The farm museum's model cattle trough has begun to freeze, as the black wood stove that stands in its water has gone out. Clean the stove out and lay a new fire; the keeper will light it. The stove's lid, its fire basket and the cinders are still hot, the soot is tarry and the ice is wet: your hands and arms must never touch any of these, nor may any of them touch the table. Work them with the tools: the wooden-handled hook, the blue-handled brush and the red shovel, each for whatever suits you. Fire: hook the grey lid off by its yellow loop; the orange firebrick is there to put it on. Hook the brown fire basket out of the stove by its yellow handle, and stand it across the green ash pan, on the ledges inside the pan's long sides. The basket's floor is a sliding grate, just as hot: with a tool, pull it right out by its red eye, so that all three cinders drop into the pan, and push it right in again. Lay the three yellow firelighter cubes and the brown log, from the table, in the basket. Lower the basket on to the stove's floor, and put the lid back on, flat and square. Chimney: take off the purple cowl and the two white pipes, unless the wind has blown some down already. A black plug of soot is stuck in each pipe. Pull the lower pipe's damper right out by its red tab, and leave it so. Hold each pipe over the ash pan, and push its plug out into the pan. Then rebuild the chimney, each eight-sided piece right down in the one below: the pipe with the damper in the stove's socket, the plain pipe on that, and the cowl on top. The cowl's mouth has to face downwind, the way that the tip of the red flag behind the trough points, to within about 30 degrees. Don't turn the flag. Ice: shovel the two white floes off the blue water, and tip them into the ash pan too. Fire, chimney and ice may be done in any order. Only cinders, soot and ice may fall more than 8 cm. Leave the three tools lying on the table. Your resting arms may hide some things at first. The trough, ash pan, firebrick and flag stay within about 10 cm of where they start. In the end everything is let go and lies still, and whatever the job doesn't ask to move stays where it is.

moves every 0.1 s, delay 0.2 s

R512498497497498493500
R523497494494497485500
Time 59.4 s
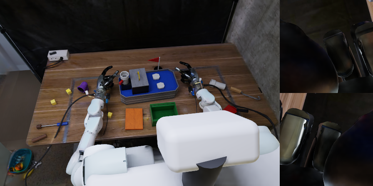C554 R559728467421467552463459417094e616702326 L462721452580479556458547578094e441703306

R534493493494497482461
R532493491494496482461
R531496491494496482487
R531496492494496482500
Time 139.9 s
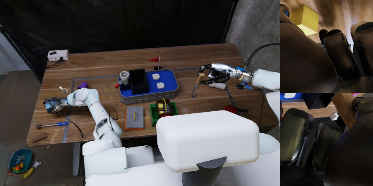C554 R571677398410540482518497402015e646684295 L364756418471585545416500445049e465693338

L501502500500500500460
L500500500500500500481
L501501500500500500482
L501500501500500500482
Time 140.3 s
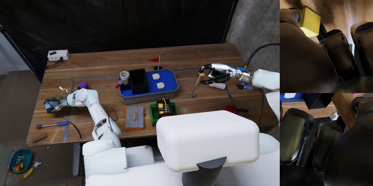C554 R571677398410540482518497402015e646684295 L364757418471585545416500446021e464693338

hold
hold
hold
hold
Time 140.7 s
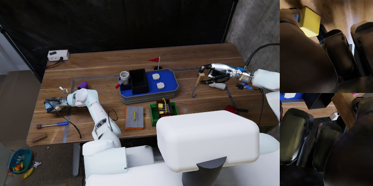C554 R571677398410540482518497402015e646684295 L364756418471585545416500446021e466695335

L513494498500503500490
L526488496500507500490
L533486495500510500490
L533486493500511500490
L533486493500512501490
L534487493500512501490
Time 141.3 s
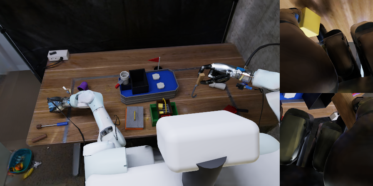C554 R571677398410540482518497402015e646684295 L376751416478585548409501458021e471702325

L533487492500512501490
L533487492500512501490
L534488492500513501490
L535489493500513500490
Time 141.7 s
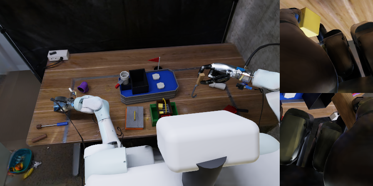C554 R571677398410540482518497402015e646684295 L389745414486585552404501474021e473709311

L534489492499513500490
L534488493500513501490
L534488493500514501490e502505466
L535490492500515500490e499504465
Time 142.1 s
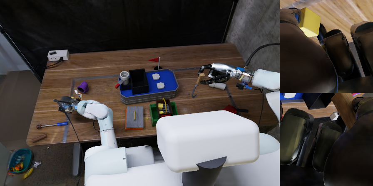C554 R571677398410540482518497402015e646684295 L401741412495585553401500489021e472711299

L534491491500514500490
L533491490500513501490
L534491491500513500490
L535491491499513500490
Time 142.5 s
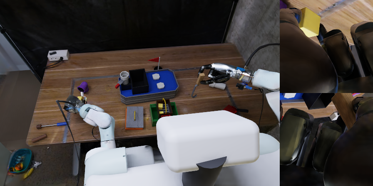C554 R571677398410540482518497402015e646684295 L416736409506585553401500511021e471712285

L534491492499512500490
L535491492500512500490
L535491492500512500490
L535492491500512500490
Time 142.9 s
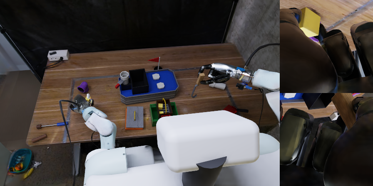C554 R571677398410540482518497402015e646684295 L428733407514585551403501526021e469712277

L535492492500513500490
L535492491500513500490
L534492491500512501490
L535493492500512500490
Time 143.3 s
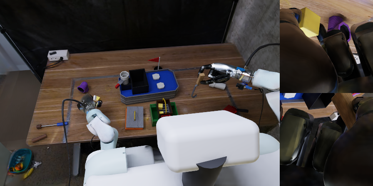C554 R571677398410540482518497402015e646684295 L443729404524585548410500544021e466710268

L536493492500514500490
L534492491500515500490
L533493491500514500490
L531493492500513501490
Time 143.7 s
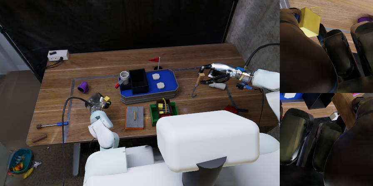C554 R571677398410540482518497402015e646684295 L456726401532584543420501560021e463709263

L533493492500513501490e486495493
L534493492500512500490
L535494491499512500490
L536494492500512500490
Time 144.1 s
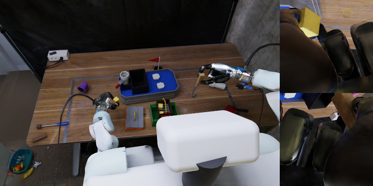C554 R571677398410540482518497402015e646684295 L469723399539585537431500573021e459707260

L536493493500512500490
L535494492500512500490
L535493493500513500490
L535493493500513500490
